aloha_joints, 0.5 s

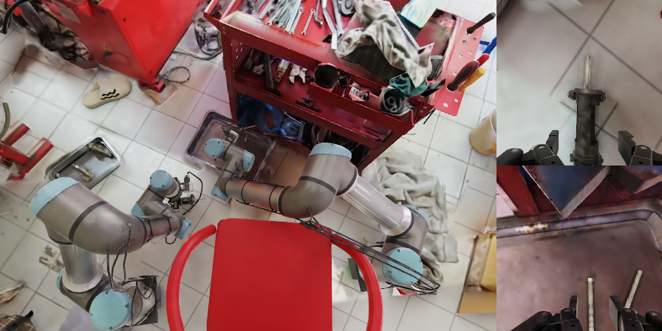R joints -34 -150 -72 -52 68 -80, 606 25 71, 27 -25 -93, -68 -74 0, 39. L joints 50 -59 134 -166 -90 -129, 409 298 85, 0 -1 -100, -100 0 0, 68. Camera 64 29 1454, 32 -4 -95, -14 -99 0
[0.879, -1.027, 2.340, -2.896, -1.577, -2.258, 0.78, -0.585, -2.611, -1.250, -0.913, 1.192, -1.402, 0.45]

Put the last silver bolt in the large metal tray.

[0.879, -1.027, 2.340, -2.896, -1.577, -2.258, 0.77, -0.586, -2.571, -1.254, -0.946, 1.194, -1.402, 0.45]
